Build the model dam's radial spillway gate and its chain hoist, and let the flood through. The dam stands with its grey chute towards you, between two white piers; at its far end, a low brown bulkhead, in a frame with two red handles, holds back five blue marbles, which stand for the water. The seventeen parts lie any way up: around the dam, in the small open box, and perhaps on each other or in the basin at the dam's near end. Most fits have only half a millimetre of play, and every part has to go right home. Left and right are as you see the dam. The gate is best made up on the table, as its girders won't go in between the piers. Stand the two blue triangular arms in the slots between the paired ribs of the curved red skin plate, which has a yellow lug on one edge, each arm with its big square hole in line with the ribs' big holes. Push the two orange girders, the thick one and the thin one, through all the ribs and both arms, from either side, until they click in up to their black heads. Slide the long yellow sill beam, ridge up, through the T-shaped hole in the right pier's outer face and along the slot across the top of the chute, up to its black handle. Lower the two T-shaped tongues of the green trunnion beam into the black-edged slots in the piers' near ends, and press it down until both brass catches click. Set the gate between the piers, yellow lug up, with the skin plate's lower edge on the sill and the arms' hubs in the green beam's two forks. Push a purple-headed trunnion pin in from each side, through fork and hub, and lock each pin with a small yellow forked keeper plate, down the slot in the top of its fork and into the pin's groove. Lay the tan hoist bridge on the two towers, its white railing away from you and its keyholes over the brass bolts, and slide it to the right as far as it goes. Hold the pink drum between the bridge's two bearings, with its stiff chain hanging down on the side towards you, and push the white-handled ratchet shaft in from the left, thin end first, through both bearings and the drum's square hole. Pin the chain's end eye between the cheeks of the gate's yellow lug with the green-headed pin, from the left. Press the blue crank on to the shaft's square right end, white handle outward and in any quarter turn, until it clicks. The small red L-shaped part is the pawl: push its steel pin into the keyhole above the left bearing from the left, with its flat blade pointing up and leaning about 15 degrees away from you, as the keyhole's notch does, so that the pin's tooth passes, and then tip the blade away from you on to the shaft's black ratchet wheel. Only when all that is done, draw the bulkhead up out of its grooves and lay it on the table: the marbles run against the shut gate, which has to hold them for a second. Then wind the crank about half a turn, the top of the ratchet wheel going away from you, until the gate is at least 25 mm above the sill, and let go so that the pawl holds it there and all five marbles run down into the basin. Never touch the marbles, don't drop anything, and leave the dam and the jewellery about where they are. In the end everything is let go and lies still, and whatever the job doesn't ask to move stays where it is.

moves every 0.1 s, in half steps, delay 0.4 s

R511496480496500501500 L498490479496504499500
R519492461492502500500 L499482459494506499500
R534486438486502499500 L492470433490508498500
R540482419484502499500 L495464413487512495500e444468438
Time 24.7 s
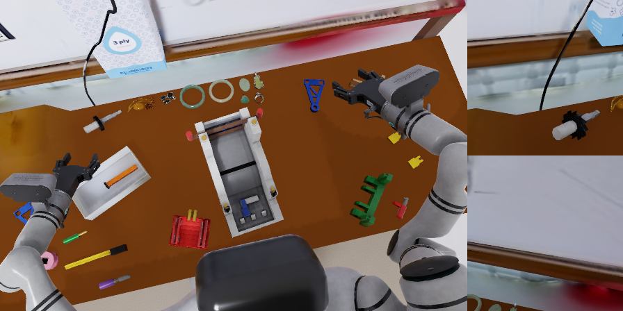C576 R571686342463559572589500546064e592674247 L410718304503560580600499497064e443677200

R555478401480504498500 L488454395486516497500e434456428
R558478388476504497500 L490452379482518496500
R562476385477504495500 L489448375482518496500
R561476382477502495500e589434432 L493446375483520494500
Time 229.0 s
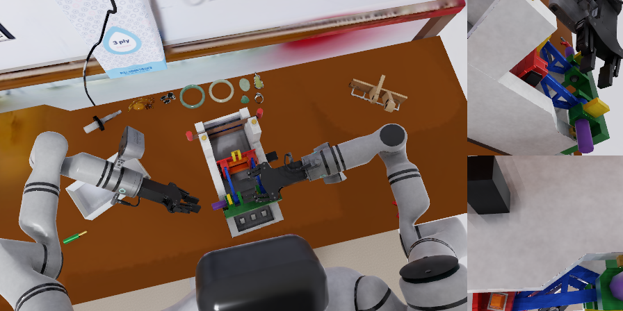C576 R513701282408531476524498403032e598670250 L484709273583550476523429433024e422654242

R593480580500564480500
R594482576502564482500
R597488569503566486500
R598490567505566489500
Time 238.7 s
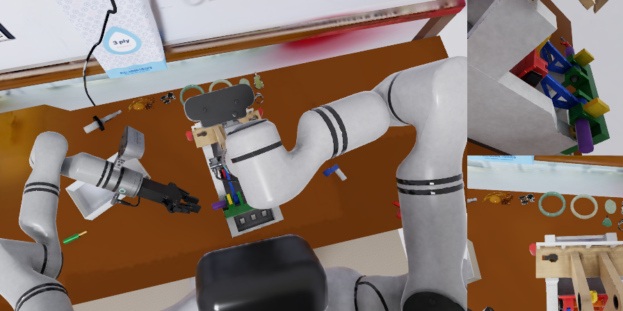C576 R505670291491596525595501531018e560596292 L484709273583550476523429433024e422654242

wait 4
R500498498
R499496496
R500500498
R500504498
R502508498
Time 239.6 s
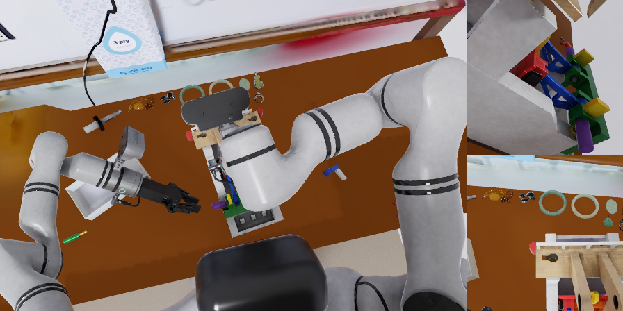C576 R504672291491596525595500533018e559596292 L484709273583550476523429433024e422654242

R500508498
R502508500
R500508500
R502510498
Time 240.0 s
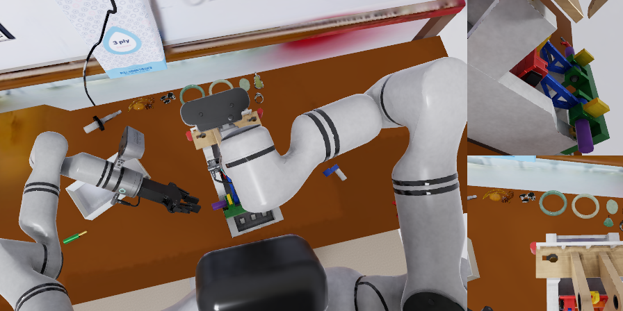C576 R504672291491596525594500533018e559596292 L484709273583550476523429433024e422654242

R503512497
R503514497
R503514497
R503512497
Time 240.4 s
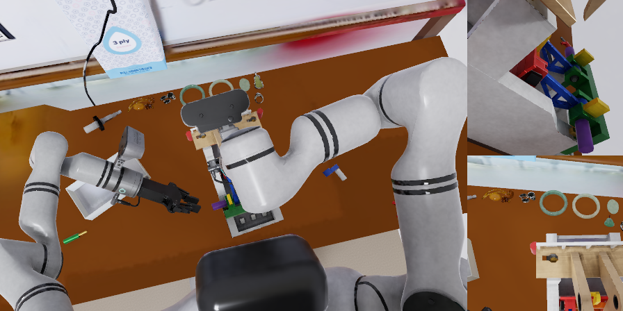C576 R504673291491596526594500533018e559597292 L484709273583550476523429433024e422654242

R503508497
R503506497
R503506497
R503506497
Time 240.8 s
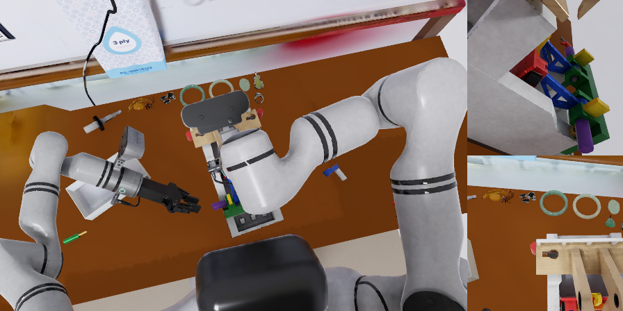C576 R504674291491596526594500533018e559598292 L484709273583550476523429433024e422654242

R503506497
R503506497
R503506497
R503506497
R503506497
R503506497
R503506497
R503506497
R503500497494500499490
R503494495492500498490
R503490495492502498490
R503488495492502498490
R502486498494500499490
R502484498494500499490
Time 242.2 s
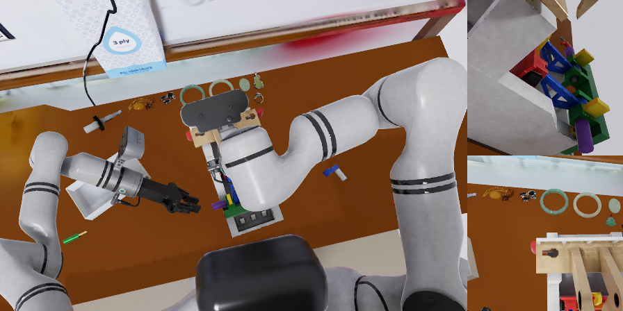C576 R504674291491597524594500533018e559598292 L484709273583550476523429433024e422654242

R502490498
R502496500
hold
hold
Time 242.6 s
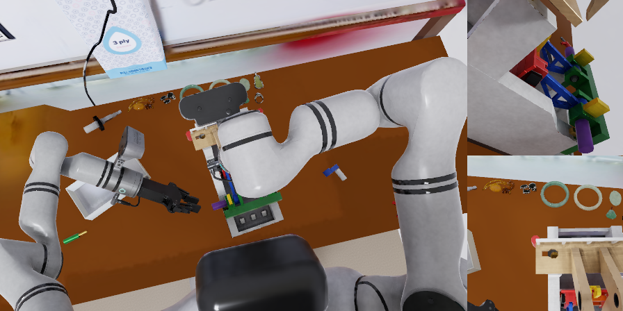C576 R504672291492598519594501533018e559598292 L484709273583550476523429433024e422654242

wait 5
R502500498
R502502498502500498490
R500506498
R498508498
R498508498
R498510500
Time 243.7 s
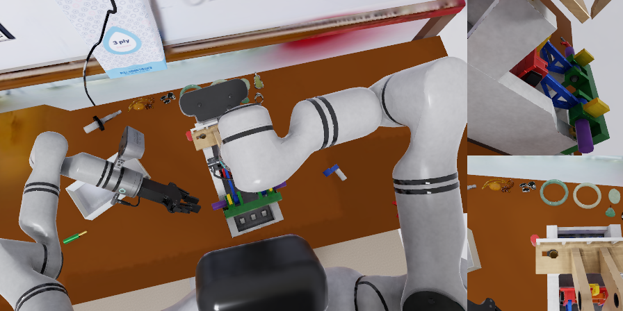C576 R504671291493598518595501533018e559597292 L484709273583550476523429433024e422654242

R500510500
R500510500
R498510500
R498510498
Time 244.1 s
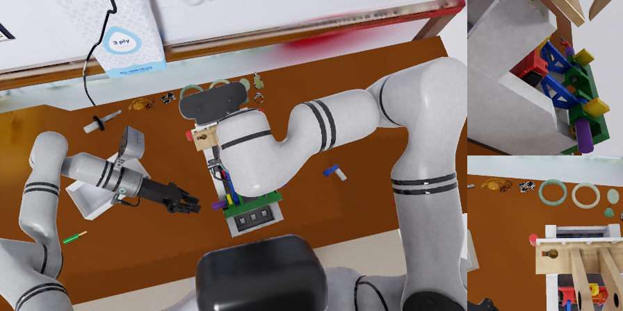C576 R504672290493598519595500533018e559597292 L484709273583550476523429433024e422654242

R500510498
R500510498
R500508500
R500504498
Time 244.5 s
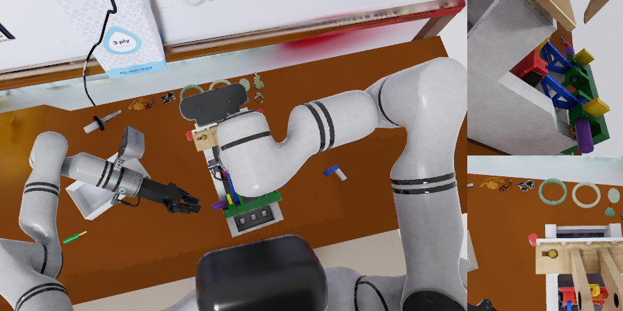C576 R504673291493598519595500533018e559598292 L484709273583550476523429433024e422654242

hold
hold
hold
hold
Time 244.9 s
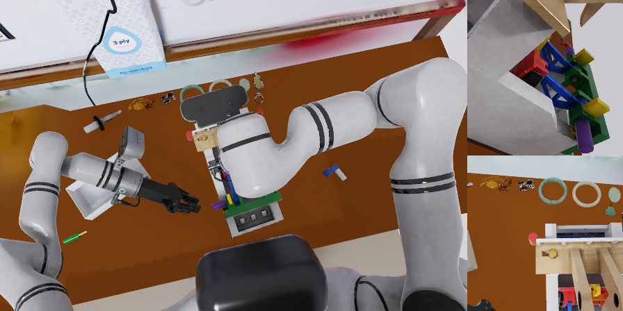C576 R504675291493598519595500532018e559599292 L484709273583550476523429433024e422654242

R500504500
R498504502
R500502502500502500514
R498500502500502500509
R498500502500500500507
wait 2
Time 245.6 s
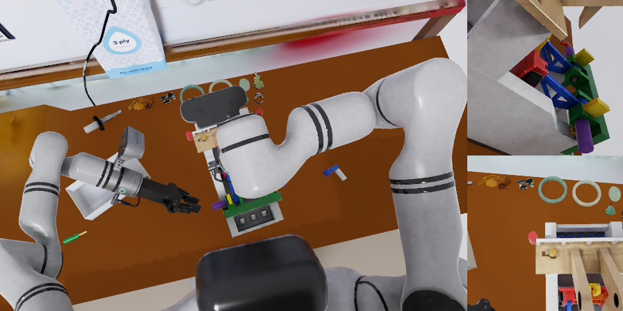C576 R504675290494598519595500533019e559599292 L484709273583550476523429433024e422654242

hold
hold
hold
hold
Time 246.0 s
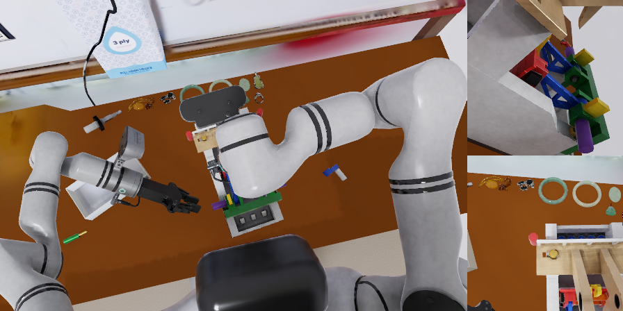C576 R504675291493598519595500532027e558599292 L484709273583550476523429433024e422654242

hold
R501482496
R503464495
R493458505496500499500
R483462513495500497500
R469476520492500492474
R458490523488498489474
R449512528488500487485
R442528530490502488500
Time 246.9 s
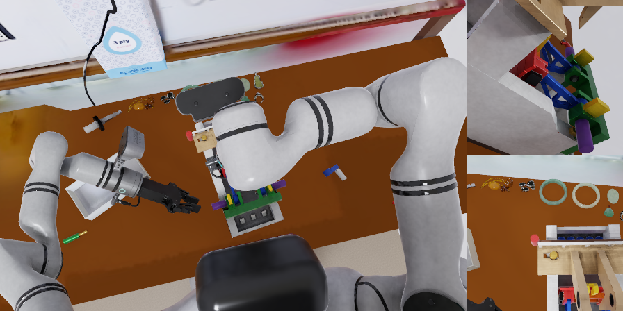C576 R503669291495598518595499533027e556597291 L484709273583550476523429433024e422654242

R441556526498502489500
R441576526506502493500
R449580519511498496500
R460576516515498499500
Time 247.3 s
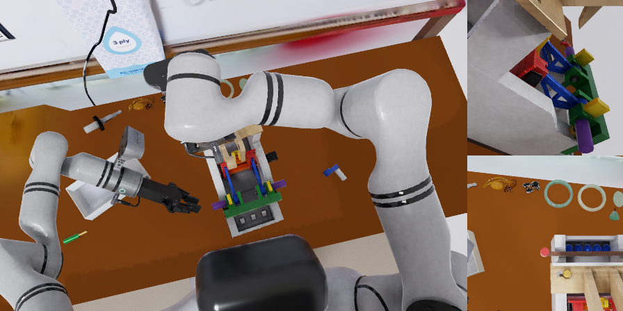C576 R494668298502599510594495533000e544598287 L484709273583550476523429433024e422654242

R472566508514498501500
R481558504512498503500
R494544501508496502500
R504534501
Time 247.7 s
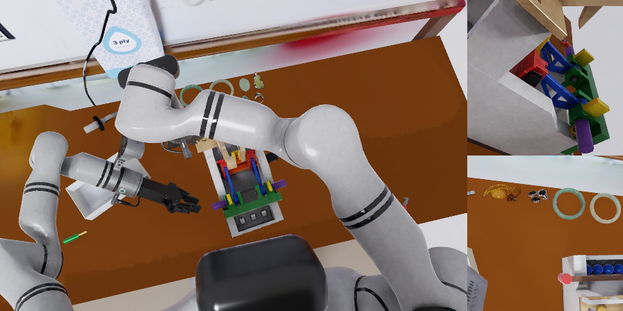C576 R484683304506599515594489532000e530605280 L484709273583550476523429433024e422654242

R507518504
R508506502
R507500504
R509498506
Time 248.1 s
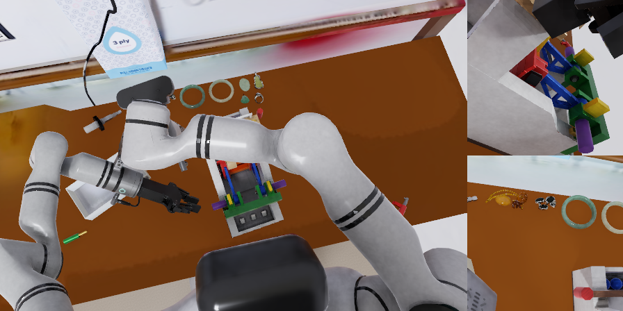C576 R481693305505597523594488532000e529611280 L484709273583550476523429433024e422654242

R511498506
R511496506
R513496507
R513498507
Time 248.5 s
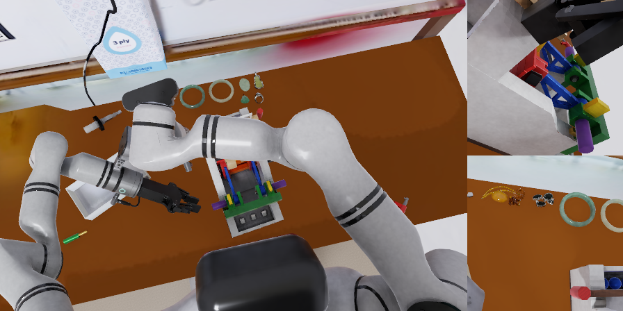C576 R482695305505597522594488533000e531612282 L484709273583550476523429433024e422654242

R513498507
R513498507
R509498506
R507498506
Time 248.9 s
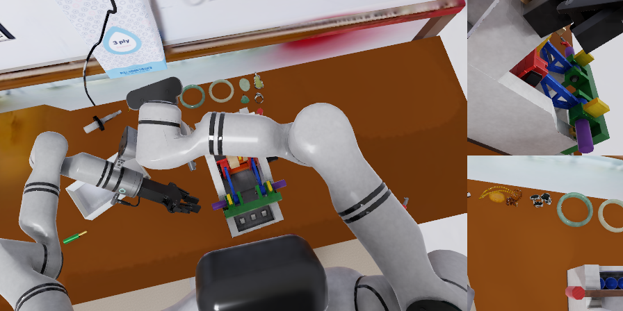C576 R484695306504597522594488533000e533612283 L484709273583550476523429433024e422654242

R507498506
R507498506
R507498506
R507498506
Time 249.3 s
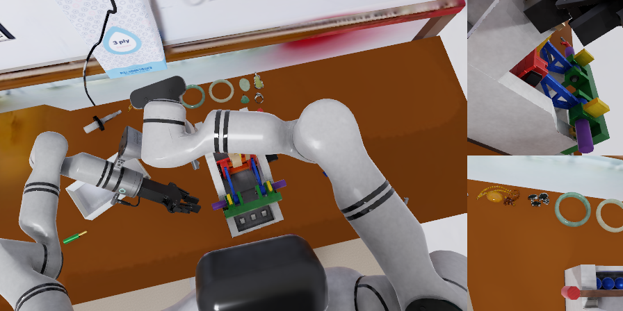C576 R485695306504597522594489533000e534612284 L484709273583550476523429433024e421654242

R507498506
R505498505
R505498505
R505498505
R505498505
R505498505
R505498505
R498488502 L481504492501496504533
R490480500 L461508483504494509533
R491468496 L430514472507488516521
R488460491 L415516467508482518505
R491462494 L393520456507478524500
R493468496 L382522449508476526500
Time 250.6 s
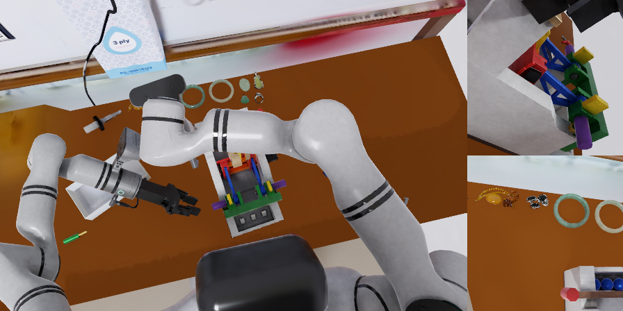C576 R485694307505597523594488532000e534611284 L482709271583552478525430433044e419654238

R493482494 L375522446510474527500
R493494496 L373522443510474529500
R495500495 L373522443510474529500
R493500494 L375522444510474527500e503476392
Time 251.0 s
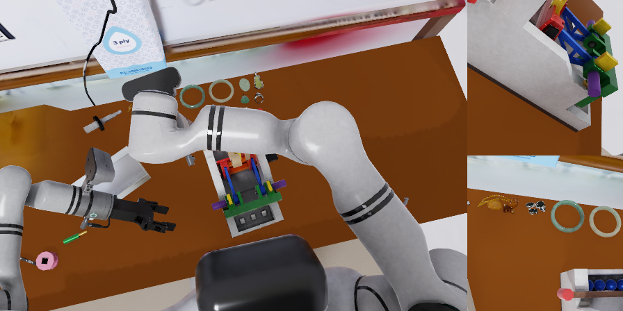C576 R485687307505597523594487532000e532608282 L465712264576564491543439433057e409652220

R493498494 L376522442511474525500e516480399
R493498494 L380524441511474525500
R495500495 L382526441511472525500
R497500497 L382528441511472523500
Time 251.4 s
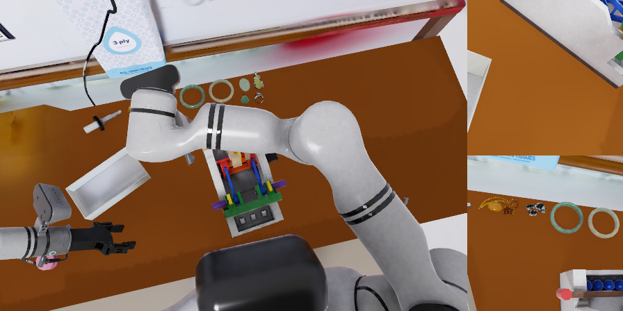C576 R484686307505597523594487532000e532607282 L439716254562578510564456438057e404646196

L388534442510474521500
L395536446510474521500
L412534454511478517500
L421532458509480514500
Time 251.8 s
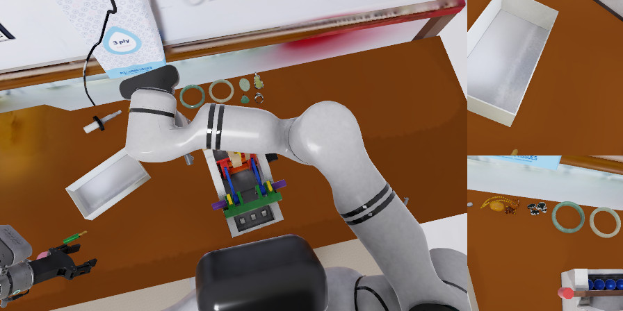C576 R484685306505597523594488532000e532607282 L415720243544585527581475447057e408643178

L437528468508484512500
L448526474508486510500
L463522482507490506500
L470518485505492505500
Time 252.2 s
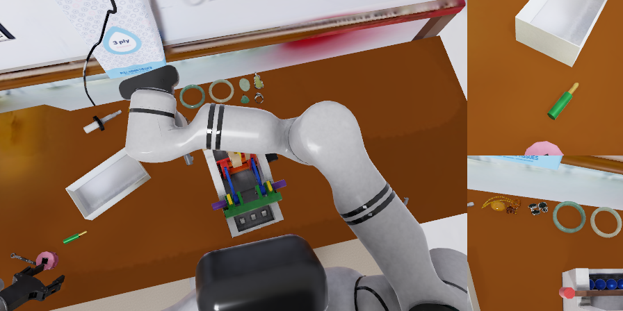C576 R484685306505597523594488532000e532607282 L394727233527588540591491459057e413643170

L484508497503496503500
L496500501
hold
hold
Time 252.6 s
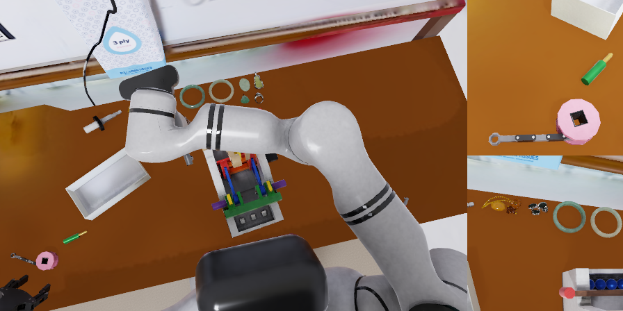C576 R484685306505597523594488532000e532607282 L384732227517587546594499466057e416645169

hold
L506494518
L512490531
L515490542
L518490549
L516500547
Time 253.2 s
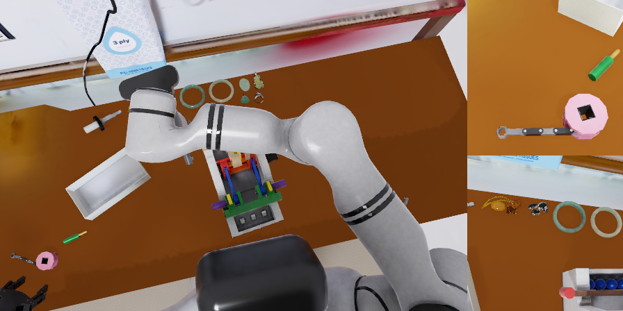C576 R484685306505597523594488532000e532607282 L383733227516587547595500468057e416646169

L512512538
L509520525
L506520520
L504514509500498500460
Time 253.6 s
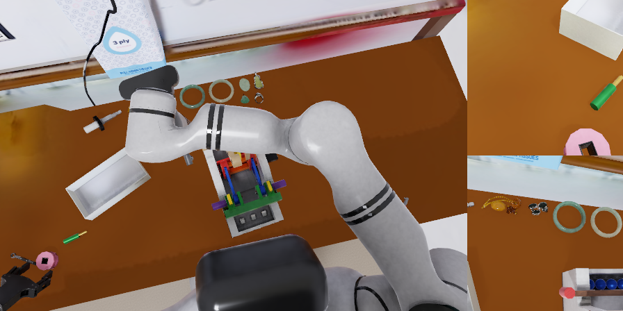C576 R484685306505597523594488532000e532607282 L386730236516587547595500468057e416646170

L502506502500498500460
L500502498500500500460
L500502498498500500460
L500502498498500500460
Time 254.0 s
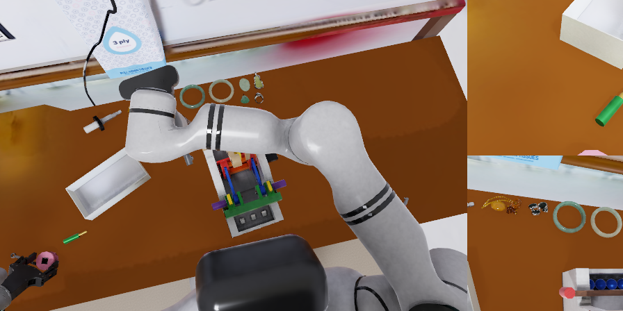C576 R484685306505597523594488532000e532607282 L387733241516587547595500468050e415648172

L500502498500502500460
hold
hold
hold
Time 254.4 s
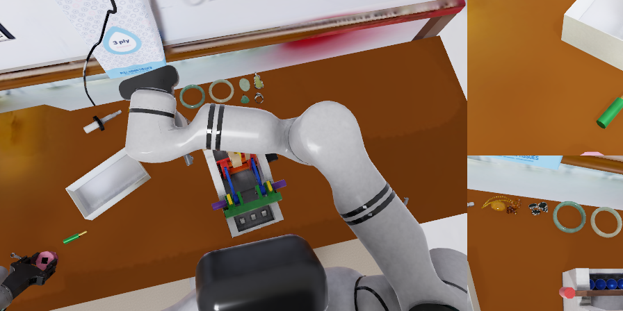C576 R484685306505597523594488533000e532607282 L388734242516587547595500468043e415649173

hold
R492496488492510507540 L502486498
R487492477485522511540 L502470498500498500490
R481486465476536517540 L523456507505482485490
R475480456469544520529 L546452516508468471490
R471476446460552522516 L571450522509458457490
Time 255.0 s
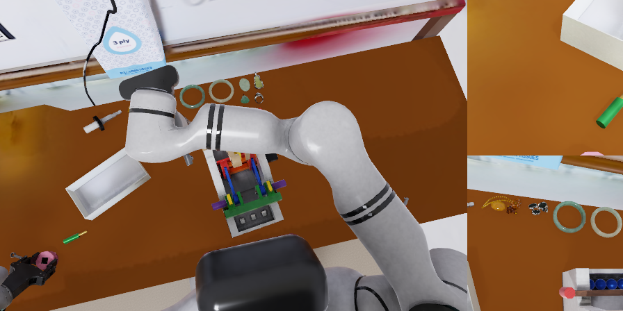C576 R483685305504598522594489532004e532607282 L388733241516587547595500468043e415648172

R467474437454560523507 L584448527512450447490
R465472437451562518500 L589450526511450441490
R462472438449562515500 L589450526509452439490
R464474439450560512500 L588448528506456436490
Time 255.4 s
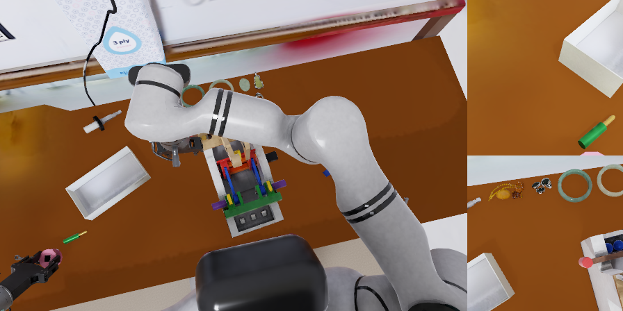C576 R478682296494600502600506505053e533607283 L395725244521582553598485485043e418647168

R468476442451556510500 L590448528506458434490
R470478450456548507500 L592448529504462433490e555520483
R475480458458542505500 L590448528501464431490
R479484465465534502500 L588448530499468428490
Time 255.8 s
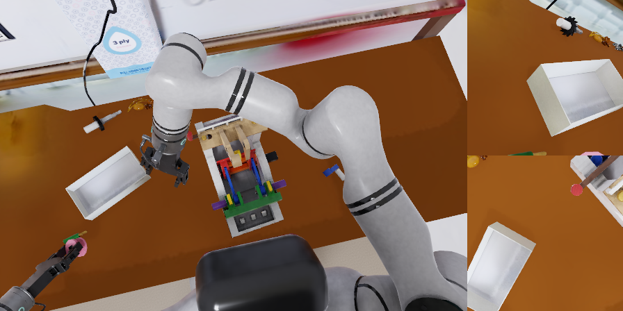C576 R469677282476593474589511456057e538610287 L413715249532567567581444517043e427649162

R482490469469528501500 L588448530500470426490
R485492476477522501500e516536503 L584448529499476428490
R492494482484516500500e512532503 L578450525497480432490
R498500491492506500500 L568454525497484438490
